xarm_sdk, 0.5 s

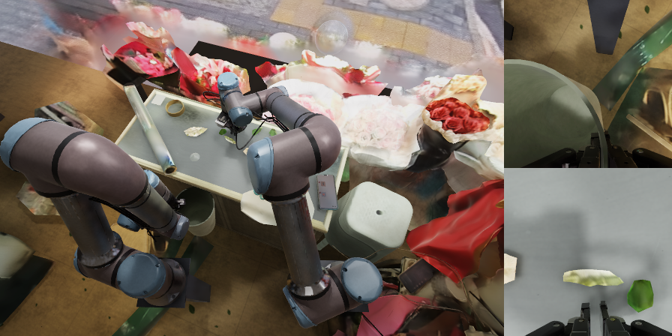R 632 93 21, 1 0 -100, 49 87 1, 12. L 289 334 -78, 0 -7 -100, -18 98 -7, 5. Camera -81 -23 1033, 46 3 -89, 2 -100 -2
right.set_servo_cartesian([632.1, 93.1, 21.5, 179.6, 0.1, 150.4])
right.set_gripper_position(117)
left.set_servo_cartesian([289.0, 333.6, -78.2, -176.1, -0.5, -169.6])
left.set_gripper_position(52)

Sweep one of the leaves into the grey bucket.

right.set_servo_cartesian([631.1, 92.0, 17.4, 179.9, 0.0, 150.4])
right.set_gripper_position(121)
left.set_servo_cartesian([288.9, 330.3, -76.8, -176.0, -0.5, -169.6])
left.set_gripper_position(5)
